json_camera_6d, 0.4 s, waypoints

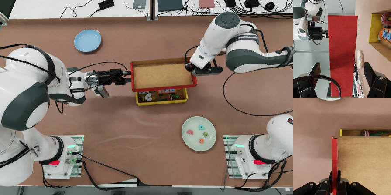R 249 -136 815, -1 33 94, -100 7 -4, 10. L -82 -113 816, 100 -8 0, 2 33 94, 78. Camera 938, -2 -33 -94
{"right": {"position": [0.249, -0.136, 0.815], "rotation": [0.074, 0.942, -0.329, -0.997, 0.066, -0.037], "gripper": 0.010}, "left": {"position": [-0.082, -0.113, 0.816], "rotation": [0.073, 0.941, -0.330, 0.025, 0.329, 0.944], "gripper": 0.078}}

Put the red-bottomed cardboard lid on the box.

{"right": {"position": [0.249, -0.135, 0.815], "rotation": [0.073, 0.940, -0.333, -0.997, 0.063, -0.041], "gripper": 0.000}, "left": {"position": [-0.082, -0.113, 0.814], "rotation": [0.072, 0.941, -0.330, 0.024, 0.329, 0.944], "gripper": 0.038}}
